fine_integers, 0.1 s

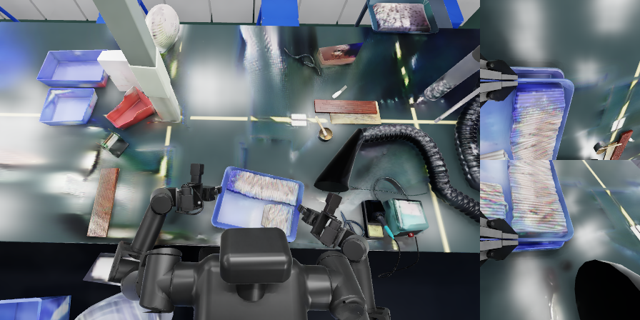R 268 -234 91, 54 30 -79, -20 -86 -47, 2. L 342 126 90, 36 -50 -78, -19 -86 47, 3. Camera 64 26 1211, 35 1 -94, 2 -100 0
26758,-23386,9058,-25949,4608,-7040,249,34226,12621,8975,25585,-1268,5556,253

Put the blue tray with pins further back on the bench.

26981,-23409,9326,-25911,4583,-7147,0,34493,12723,9275,25548,-1278,5673,0
